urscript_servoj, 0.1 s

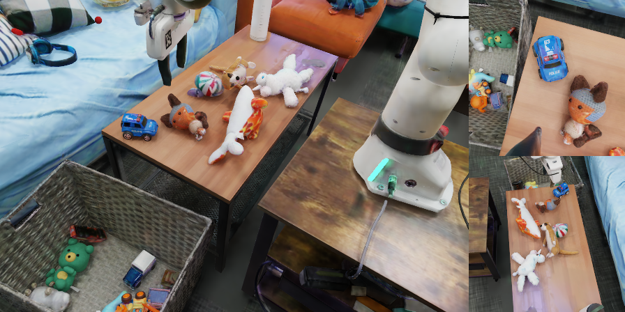R joints 0 15 11 -127 -6 143 43, 538 108 216, -2 1 -100, 30 -95 -1, 80. Camera 60 657 687, 31 -61 -73, -84 -53 9
servoj([0.0056, 0.2634, 0.1845, -2.2115, -0.0989, 2.4957, 0.7500])
rq_move(0)

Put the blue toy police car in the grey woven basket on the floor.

servoj([0.0405, 0.4365, 0.1854, -2.0590, -0.1602, 2.5196, 0.7208])
